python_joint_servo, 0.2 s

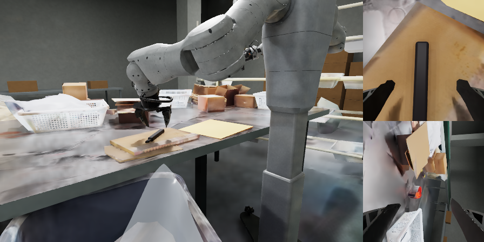R joints -81 -9 77 -108 -11 -26 19, 498 -223 333, 67 66 -34, 24 24 94, 71. L joints 115 -36 -109 -102 -2 32 -66, 337 365 71, 30 -35 -88, -76 -65 0, 82. Camera -381 778 266, 78 -59 -21, -61 -80 -2
right.servo_j([-1.406, -0.153, 1.343, -1.879, -0.198, -0.446, 0.324])
right.gripper.move(0.071)
left.servo_j([2.004, -0.634, -1.897, -1.777, -0.038, 0.564, -1.159])
left.gripper.move(0.082)

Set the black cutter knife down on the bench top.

right.gripper.move(0.072)
left.servo_j([1.996, -0.632, -1.886, -1.764, -0.037, 0.550, -1.159])
left.gripper.move(0.058)
